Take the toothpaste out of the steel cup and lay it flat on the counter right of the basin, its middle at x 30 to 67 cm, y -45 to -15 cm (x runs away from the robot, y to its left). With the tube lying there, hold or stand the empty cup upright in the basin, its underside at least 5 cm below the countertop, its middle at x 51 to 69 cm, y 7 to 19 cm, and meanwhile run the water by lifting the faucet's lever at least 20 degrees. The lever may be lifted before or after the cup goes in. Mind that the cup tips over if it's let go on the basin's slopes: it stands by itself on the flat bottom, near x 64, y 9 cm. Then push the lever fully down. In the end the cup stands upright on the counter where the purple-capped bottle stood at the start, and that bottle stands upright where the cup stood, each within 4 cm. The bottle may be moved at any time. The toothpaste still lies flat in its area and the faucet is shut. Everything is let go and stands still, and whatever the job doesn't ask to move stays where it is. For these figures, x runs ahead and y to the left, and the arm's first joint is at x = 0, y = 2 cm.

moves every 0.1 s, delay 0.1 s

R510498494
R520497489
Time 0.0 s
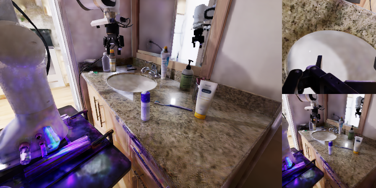C526 R459533442500599483418509557089e413427349

R538494478
R553491469
R565487461
R570484457
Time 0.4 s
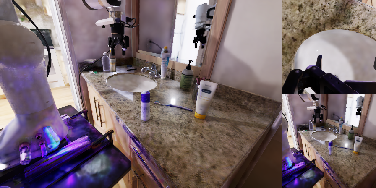C526 R469533437498599483419508558089e414427348

R572481456
R571480456
R570481456
R569483457
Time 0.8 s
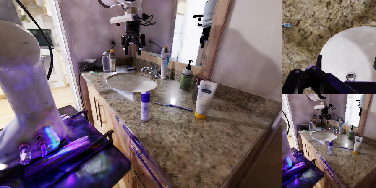C526 R491530424499599485419508558089e417427347

R570487459500497498500
R572491460502495497500
R575494461506493494492
R577497462509492492492
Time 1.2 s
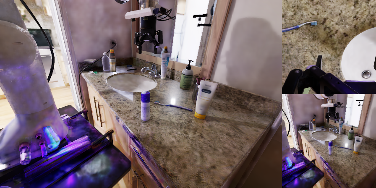C526 R511526410501599487418508557088e420427345

R577498462511491491487
R575499463512491491495
R573500465513491491490
R574500466513491491495
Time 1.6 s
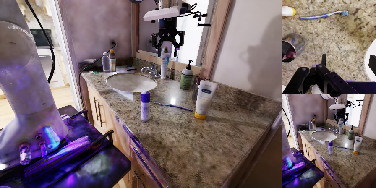C526 R531526399510599497415510551075e424427344

R570500469512491492491
R567500471511492492500
R556500479509493494495
R545500486507495495500
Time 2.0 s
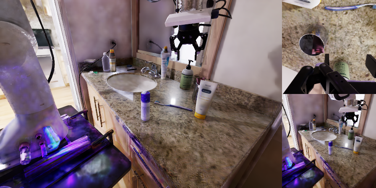C526 R550526387518598511412511545066e430428344

R530499495504497497500
R519498501503498498500
R512496504502498498500
R508496504
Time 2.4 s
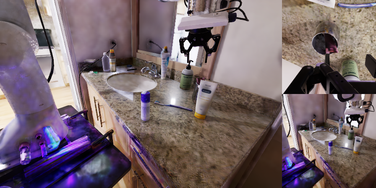C526 R560527382520596516410512543065e435430346

R507496503
R506496503
R506497503
R505498501
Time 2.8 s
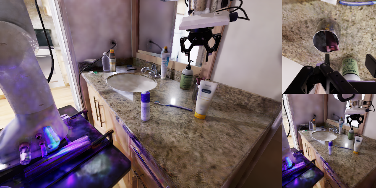C526 R561526383521596518410512542065e435430346

R503500500
R502501499
hold
hold
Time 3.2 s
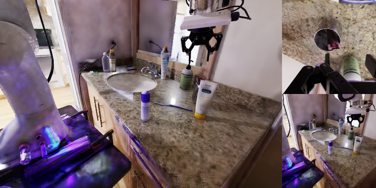C526 R562526383522596518410512542065e436430347

hold
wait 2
R503505502503500497500
R507511502506499493500
R511521503509498489500
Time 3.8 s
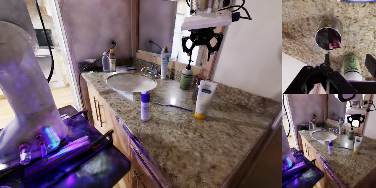C526 R563526384524595520410513542065e436431347

R511530503511497486500
R509535504509498488500
R508537506506498490500
R507531508504499494500
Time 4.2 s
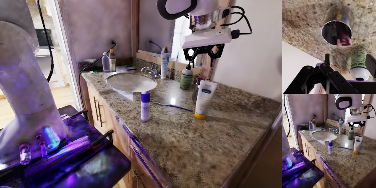C526 R569534385535588532411520542065e439432348

R506525509502499496500
R503515507
R502505504
R501499503
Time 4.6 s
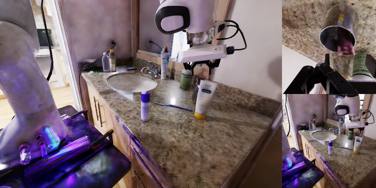C526 R570542387539586534412523542065e444434351

R500496503
R500497502
R499498503
R498498502
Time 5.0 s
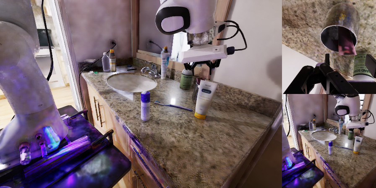C526 R571542387539585534412523542065e444434351

R498498502
R499498501
R499498500
R499499499
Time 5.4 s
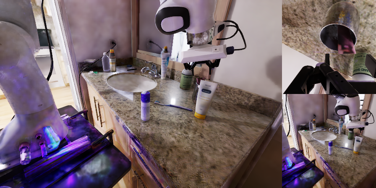C526 R571542388539585535412523541065e444434351

R499499499
R499499500
R498499500
R498499500
R498499500
R498499500
R501504503
R503510506
R506515507
R508520507
R510523506
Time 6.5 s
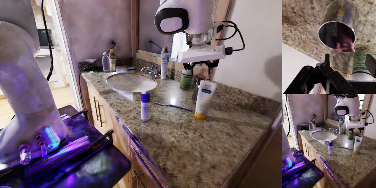C526 R571542389539585536412523541065e444434351

R512524505
R513519504
R512514502
R511509501
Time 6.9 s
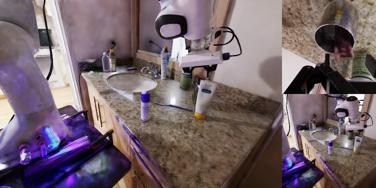C526 R571547391539585535412523541065e447436353

R509507500
R508506501500500499460
R507507501500500500460
R507507501499500500460
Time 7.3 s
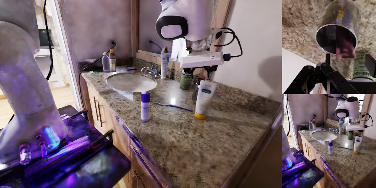C526 R572547391539585535412523541063e448436353

R506506500499500500460
R503505500499500500465
R500505499499500500465
R498504499500500501465
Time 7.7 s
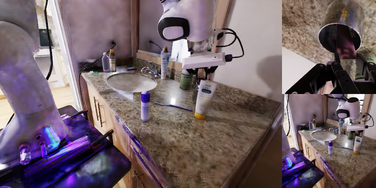C526 R574548391540585535412524541035e449437354

R498504499
R498503499
R498503499
R497503499
R498493498
R499483497
R500468496
R500454495
R498434497
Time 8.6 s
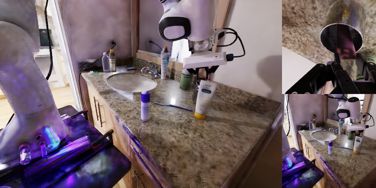C526 R575547391540585534412524541035e449437354

R495419499
R486415505
R478419510
R473436512
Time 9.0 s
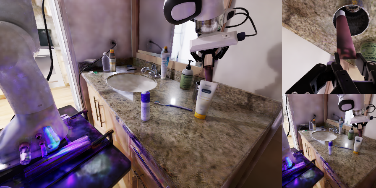C526 R577530391540585535412524541035e444434351

R472452512
R477470507
R481482501
R484488497
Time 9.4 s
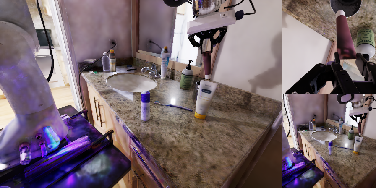C526 R574518395540584536412524541035e438431348

R485489495
R486488495
R487487497
R489488498
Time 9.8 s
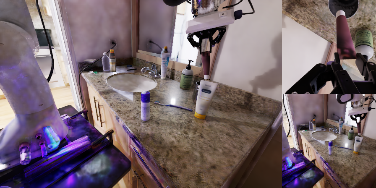C526 R572518395539585535412524541035e437431348

R492491499
R496496500
hold
R503503501
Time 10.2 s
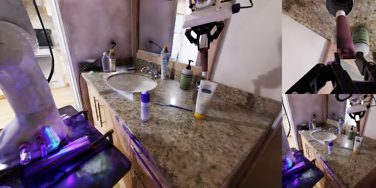C526 R569514394539585536412523541035e433430346

R504503501
R505502501
R505502501
R505502501
R505502501
R505502501
R505502501
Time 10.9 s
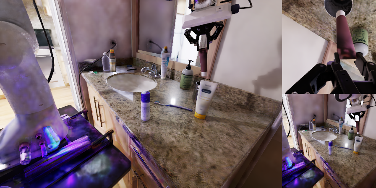C526 R569515394539585536412523541035e433429346

R505501501
R505499501
R504498501
R503498500
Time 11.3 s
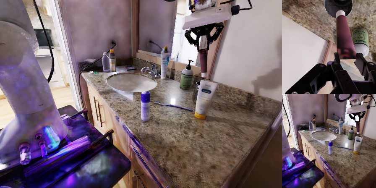C526 R569515394539585535412523541035e434430346

R502499500
hold
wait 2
R495502503494498500490
R489504506489495500490
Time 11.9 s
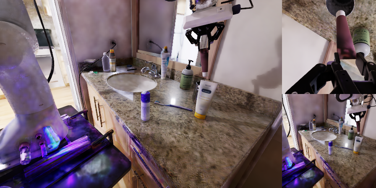C526 R570515394539585535412524541035e434430347

R480506513481491500490
R472507520476487501490
R465509523472484502490
R463509522470483503490
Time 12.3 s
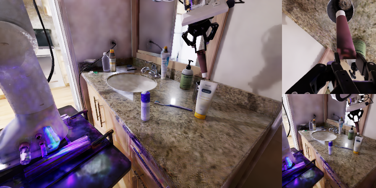C526 R566517397538591519409532526035e434430348

R464510519468483503490
R466511516467483503490
R469514514467483502490
R472518514466483502490
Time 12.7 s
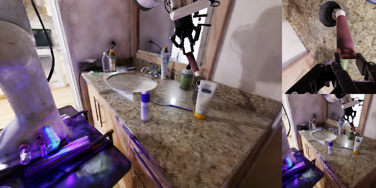C526 R556521404536593494407535497035e433430351

R470531516466484502490
R467542520465484502490
R468555520465484502490
R469563519465484502490
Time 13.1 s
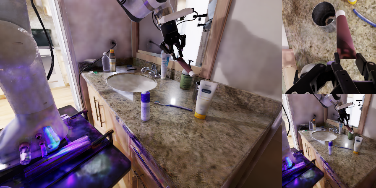C526 R546530410539587469410529468035e435432358

R473568516465484502490
R476569514464484502490
R482561511468486502490
R486553509473488501490
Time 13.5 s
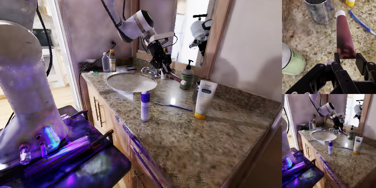C526 R537551416546572448418513445035e441440372

R492545506482493501490
R496540501490497500490
R499532498494500500490
R501526496497501500490
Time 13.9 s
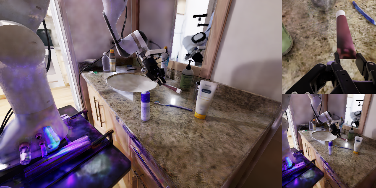C526 R534568419550563441423502437035e446449384

R501519497
R501515497
R501509497
R500504497
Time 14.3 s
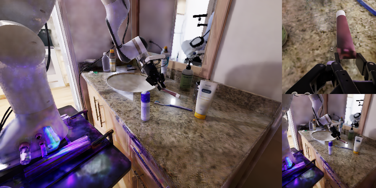C526 R534575418550562439422501437035e448453387

R500501497
R500499496
R500499496
R500499496
R500499496
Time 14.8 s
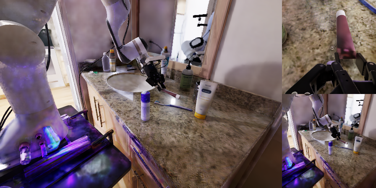C526 R534576419550562439422501437035e449454388

R499499497
R498500498
R498500499
R497500499
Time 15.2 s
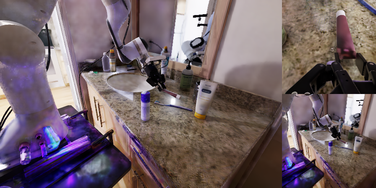C526 R535576418550562439422501438035e449454387

R497500499
R497500499
R498499500
R498499500
R499499500
R499499500
hold
R499498499500500500520
R499498499500500500520
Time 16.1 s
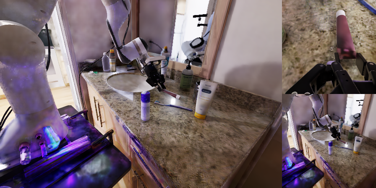C526 R534576418550562439422501437035e449454387

R499498499500500500520
R499498499500500500513
R500497499
R500497499
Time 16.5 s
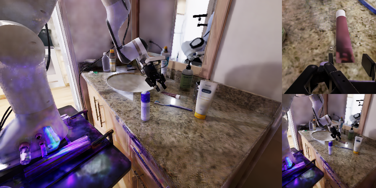C526 R534576418550562439422501437054e449454387

R499486500
R497475502
R498457499502501502500
R499442496504502503500
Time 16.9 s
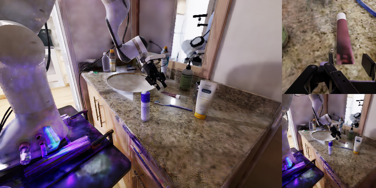C526 R534573418550562440423501437054e448452385

R504438486513507508500
R508441477522511513500
R515446469528514516500
R521451466532514517500
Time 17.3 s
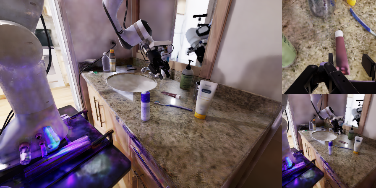C526 R537555415542572445419503442054e444443375

R524458466534515516500
R525465469534515516500
R528473470533514515500
R532479470533514515500
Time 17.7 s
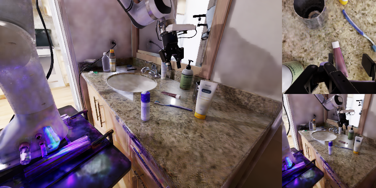C526 R545540402520593468410505456054e441435359

R540486468533514515492
R548491465533515515492
R553497462532515516488
R557504462532514517495
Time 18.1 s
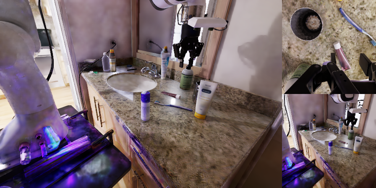C526 R552534390505600496405504469047e442433352

R553519475527512515493
R549532487523509512500
R535539505515505508500
R523539518509502505500
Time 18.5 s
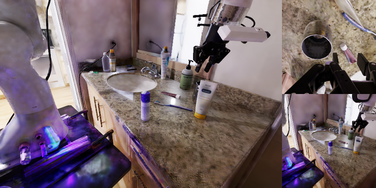C526 R564536375492596527401496484039e454439346

R515526523505500503500
R512513522504500502500
R514504517503501500500
R514501513503501500500
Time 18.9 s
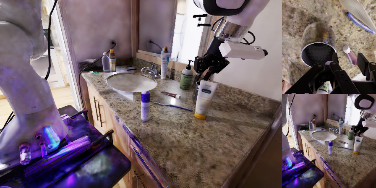C526 R565544376488595530402493484039e460443346

R513502512503502500500
R512504511503502500500
R511505509
R509505506
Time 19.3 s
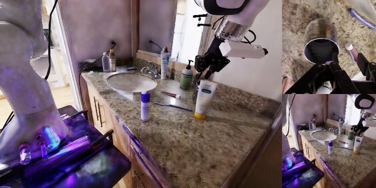C526 R567543379489594532401494485039e461444347

R507504502
R504501500
hold
R499497499
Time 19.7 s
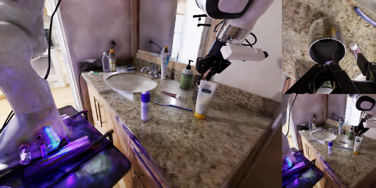C526 R569545380489594533401494485039e463446348

R497497499
R496498499
R496498500
R496498500
R496498500
